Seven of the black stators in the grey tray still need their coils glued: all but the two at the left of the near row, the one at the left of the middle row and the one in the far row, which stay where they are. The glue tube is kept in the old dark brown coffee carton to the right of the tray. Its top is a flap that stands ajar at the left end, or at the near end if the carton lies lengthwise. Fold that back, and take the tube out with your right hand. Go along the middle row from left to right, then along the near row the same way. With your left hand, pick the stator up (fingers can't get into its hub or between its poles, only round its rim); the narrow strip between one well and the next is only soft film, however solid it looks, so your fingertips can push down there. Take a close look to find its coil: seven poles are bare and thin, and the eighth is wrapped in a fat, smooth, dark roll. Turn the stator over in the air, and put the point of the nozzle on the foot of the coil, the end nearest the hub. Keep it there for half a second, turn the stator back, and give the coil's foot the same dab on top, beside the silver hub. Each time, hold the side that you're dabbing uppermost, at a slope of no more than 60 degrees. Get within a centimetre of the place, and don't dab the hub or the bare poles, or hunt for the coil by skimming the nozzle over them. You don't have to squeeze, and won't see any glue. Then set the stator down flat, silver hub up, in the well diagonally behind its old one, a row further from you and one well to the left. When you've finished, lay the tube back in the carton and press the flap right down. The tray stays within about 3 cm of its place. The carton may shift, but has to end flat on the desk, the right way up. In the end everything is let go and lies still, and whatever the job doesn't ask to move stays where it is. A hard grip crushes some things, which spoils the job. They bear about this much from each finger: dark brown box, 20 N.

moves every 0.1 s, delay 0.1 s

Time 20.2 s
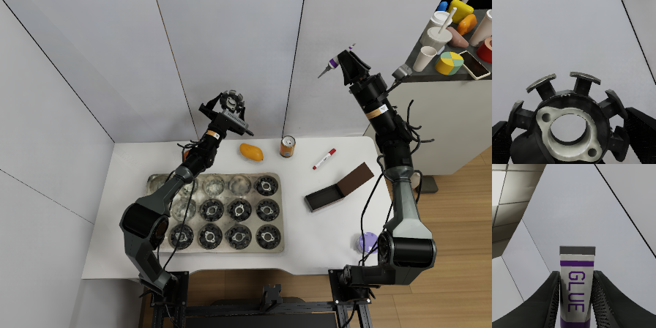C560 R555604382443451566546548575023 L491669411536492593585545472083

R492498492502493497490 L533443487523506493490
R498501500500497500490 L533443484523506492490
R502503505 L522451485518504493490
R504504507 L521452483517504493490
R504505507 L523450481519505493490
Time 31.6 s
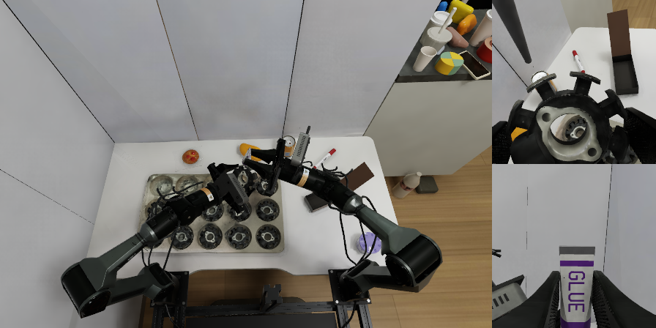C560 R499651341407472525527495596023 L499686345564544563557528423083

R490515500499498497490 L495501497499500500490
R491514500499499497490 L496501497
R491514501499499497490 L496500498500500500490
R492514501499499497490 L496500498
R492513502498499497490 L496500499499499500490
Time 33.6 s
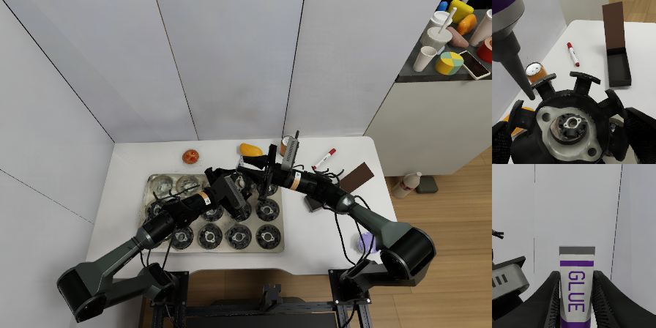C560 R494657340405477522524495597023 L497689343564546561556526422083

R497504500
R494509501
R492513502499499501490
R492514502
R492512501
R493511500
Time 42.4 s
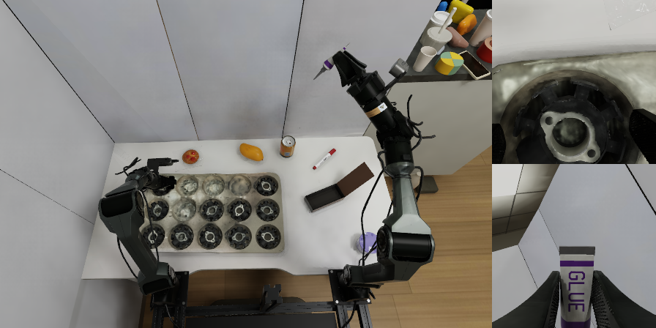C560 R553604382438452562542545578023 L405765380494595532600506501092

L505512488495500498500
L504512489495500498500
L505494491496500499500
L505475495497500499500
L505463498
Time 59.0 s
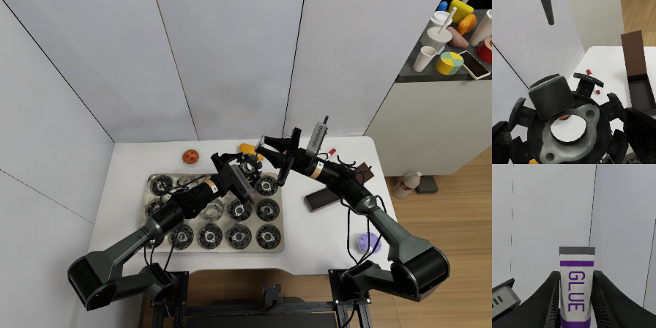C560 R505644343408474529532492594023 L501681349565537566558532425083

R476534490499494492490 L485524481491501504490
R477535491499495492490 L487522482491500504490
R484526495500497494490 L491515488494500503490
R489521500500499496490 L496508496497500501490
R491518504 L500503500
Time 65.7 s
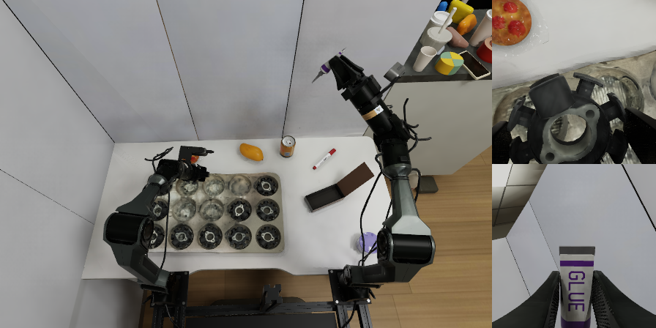C560 R555606384440453565549543576023 L443739379503592539599502488083

R491490489499492504490 L471533493488489503490
R486493488500492503490 L474541492489490502490
R485493488501492502490 L478546491490492502490
R485493488501493501490 L486548492492496502490
R484493487501493501490 L493549492494498502490
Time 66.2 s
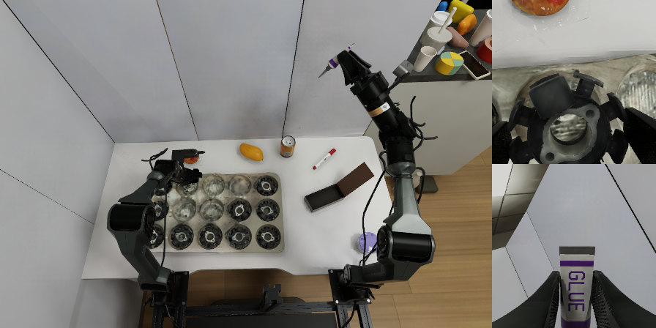C560 R556605384441453566547546575023 L434753380498595531600502500083

R486494488501493501490 L496545491495499501490
R489495490501495500490 L497539490496500501490
R493496492501497500490 L496534490496500501490
R496497494 L497531491496500501490
R498498496 L497524490495500501490
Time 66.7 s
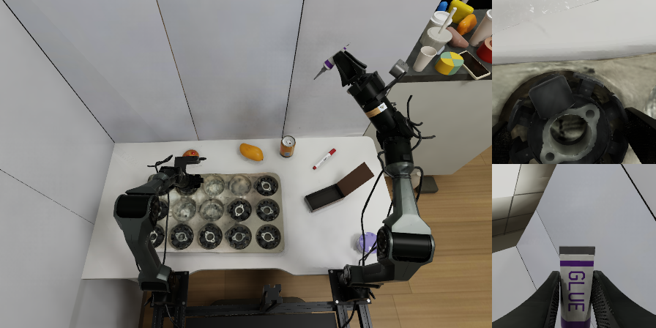C560 R553604382439452562542546578023 L434763380498595531600502500083

L497517488495500501490
L498513489496500501514
R500502501 L498511489496500501511
L498511489496500501507
L500512488495501501500
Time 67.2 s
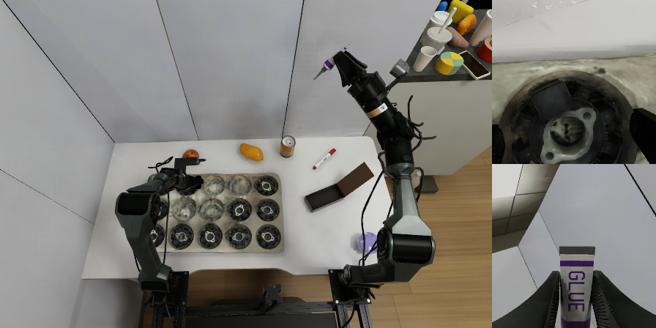C560 R553603381438451562542546578023 L433765380497595531600503501092

L500511489495501501500
L500510490496501501500
L502492492496500501500
L504474496497500501500
L504462498
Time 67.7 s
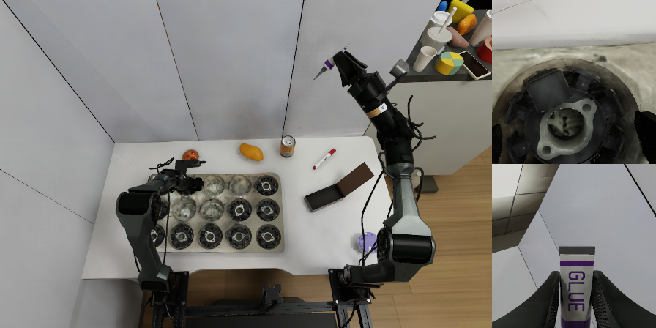C560 R553603381438451562542546578023 L434763377497596527600503500092

L516465499499500500507
L528474496499501499507
L536486491
L537491489498500499500
L536493488
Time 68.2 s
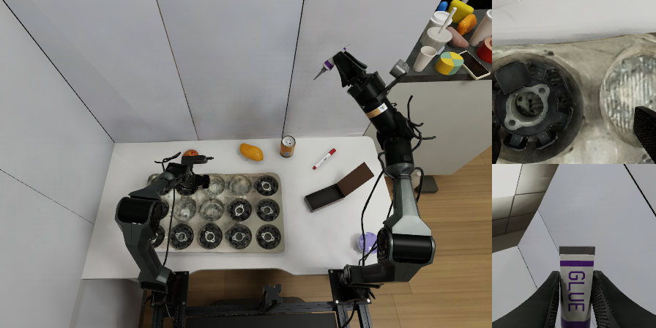C560 R553604381438452562542546578023 L445757375498597525600503499099

L536493486
L535493484499499500500
L534495482
L533496480
L532495478
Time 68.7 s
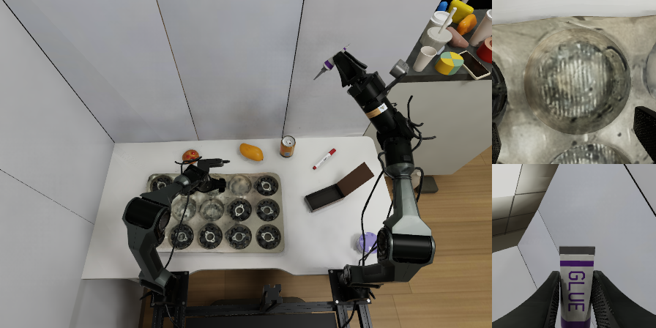C560 R553604381438452562543546578023 L461756369498597524600502499099

L531494477
L530494477
L530495476
L529495475
L527494473
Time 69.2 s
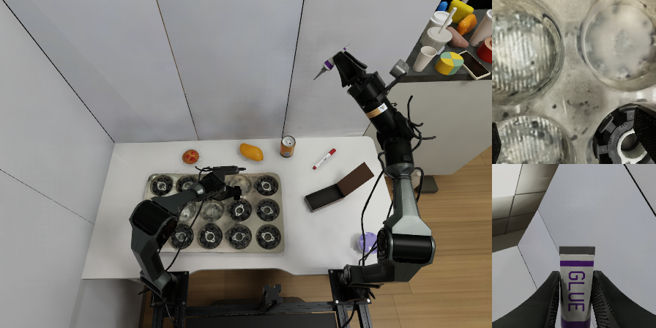C560 R553604381438452562543546578023 L477755359498597524600502499099

L525494474
L516495482
L512496484501499501500
L511496486
L511496486
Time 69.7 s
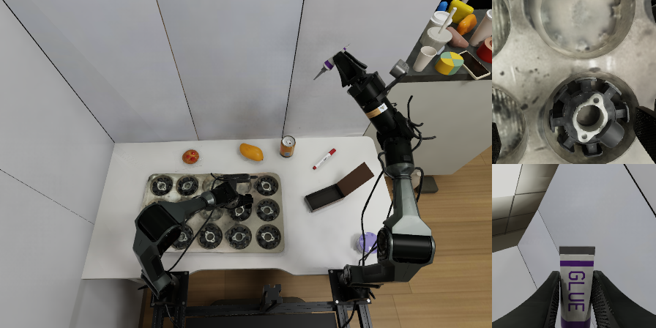C560 R553604381438452562543546578023 L485754352498597525600503499099

L509496488501499501500
L504497492
L501500495
L500503497
L500505498
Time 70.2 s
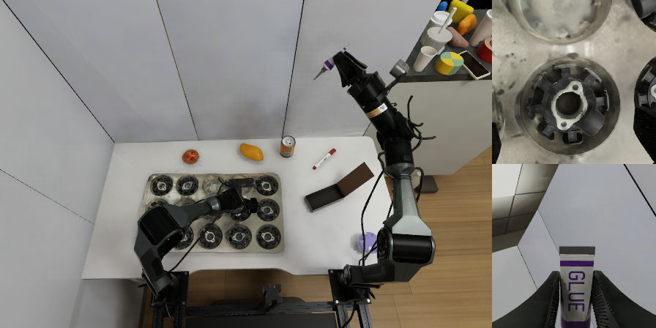C560 R553604381438452562543546578023 L488754349498596527600502500099

L500507498
L501509498500500501500
L502508498
L502505499
L501502499
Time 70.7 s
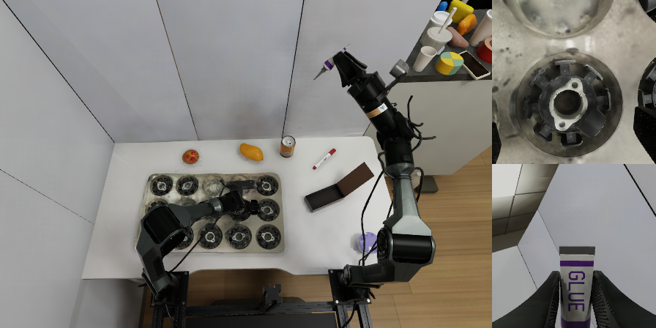C560 R553604381438452562543546578023 L489757348497596527600503501099

hold
hold
hold
L499510503
L499519506
L499522508
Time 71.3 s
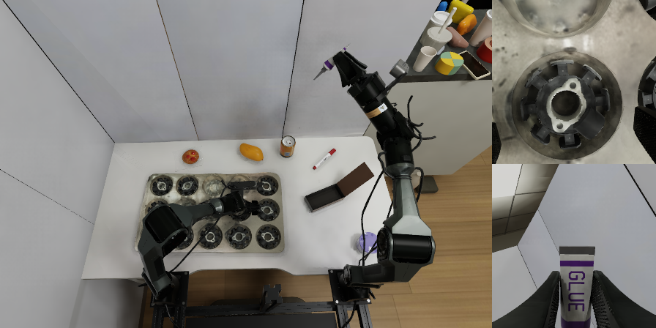C560 R553604381438452562543546578023 L489760349497596526600503500099

L498521509
L498518509
L498518508
L498511506501499500470
L498505504501499500470
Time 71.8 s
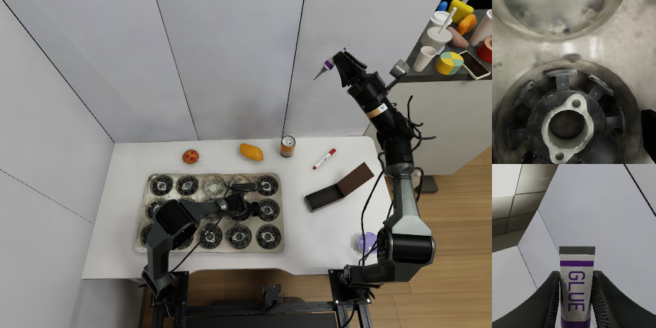C560 R553604381438452562543546578023 L489767351497596527600503499084

L497501503501499500483
L498501502500499500487
L498501502500500500487
L498501502500500500487
L499481503500501499490
L501462503501502498490
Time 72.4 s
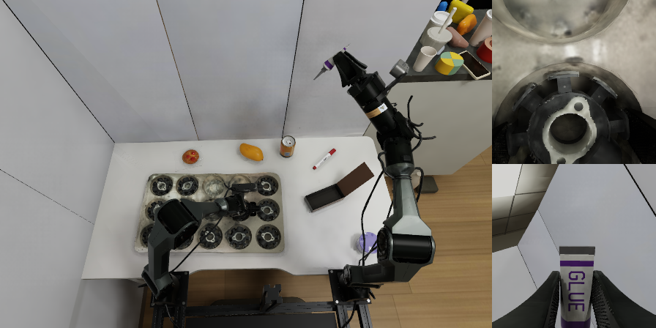C560 R553604381438452562543546578023 L489767351497596527600503499083

L508445505503506494490
L516435508505510490490
L522433511508514486490
L524434512510516484490
L523434513513516484490
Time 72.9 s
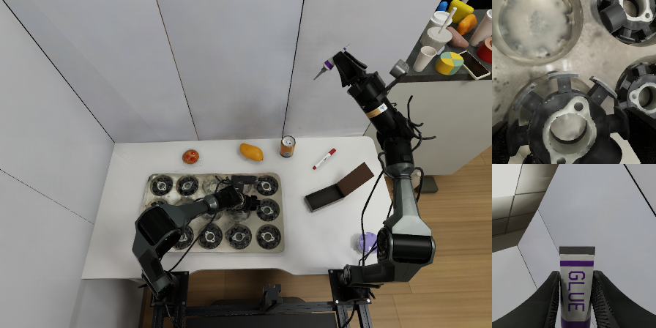C560 R553604381438452562543546578023 L493747353511594532599493485083

L524434515515516483490
L526433518518515484490
L527433520519514484490
L529434523521513485490
L530435526523512485490
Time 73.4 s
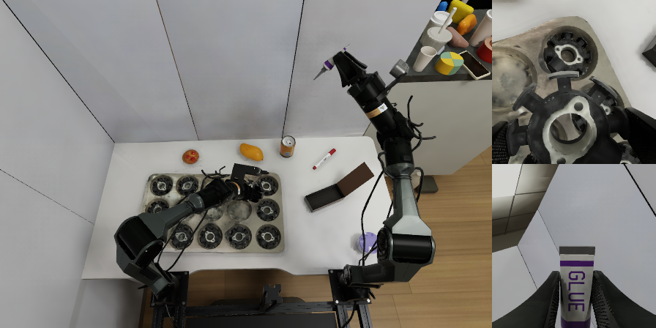C560 R553604381438452562543546578023 L502727358534583544591483462083

L533437530524511485490
L535438533525510486490
L536439534526509486490
L536442534526508487490
L535442532526507488490
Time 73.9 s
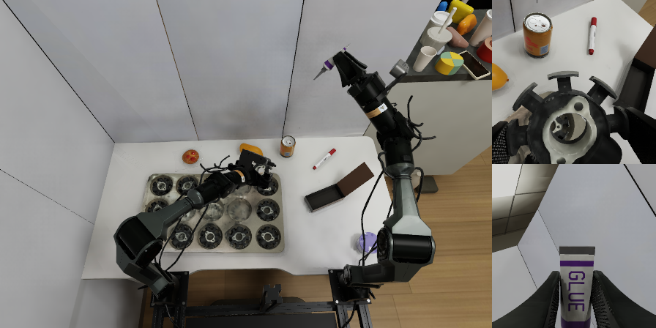C560 R553604381438452562543546578023 L514709370552562559581486444083

L533441531527506488490
L531438528527505487490
L530436525528506488490
L528434522529505488490
L527432519529505488490
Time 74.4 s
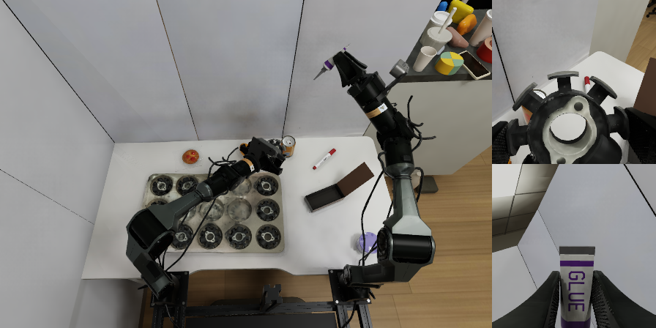C560 R553604381438452562543546578023 L526695381562537569576497435083

L524432516530504488490
L522431513529503488490
L519431510529502488490
L517430507529502488490
L514430503529501487490
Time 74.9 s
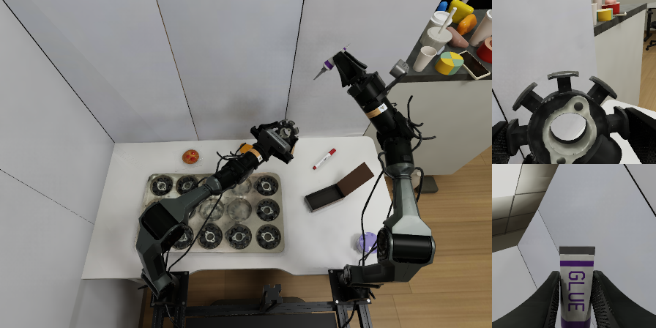C560 R553604381438452562543546578023 L535679388567507574572515432083

L512431501529501487490
L509431497529500487490
L507432495529499487490
L504434492529499487490
L502435489529498487490
